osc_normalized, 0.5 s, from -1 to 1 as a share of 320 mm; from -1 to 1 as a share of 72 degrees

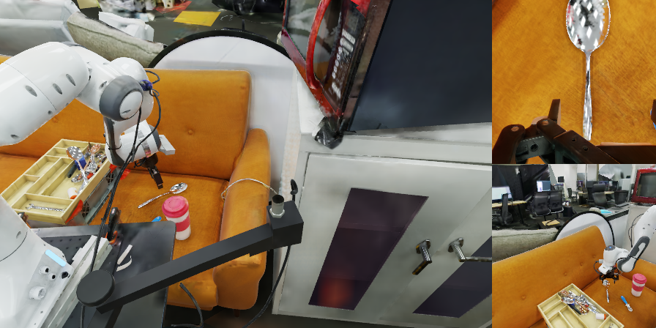R 553 -135 155, -3 -7 -100, -87 -48 7, 87. Camera -339 -469 1073, 73 -4 -68, -6 -100 0

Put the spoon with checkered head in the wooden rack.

[0.002, 0.001, -0.008, 0.011, 0.005, 0.007, -1.00]
